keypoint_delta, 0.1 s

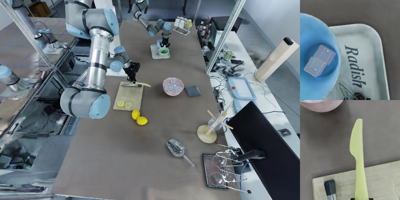R -133 841 804, 27 96 -6, -25 1 -97, 21. L 192 987 1524, 0 99 10, 100 0 0, 29. Camera 1008, 0 81 58, 100 -1 0

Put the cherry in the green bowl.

R500500500494500480505500520 L505500500496500501505500501
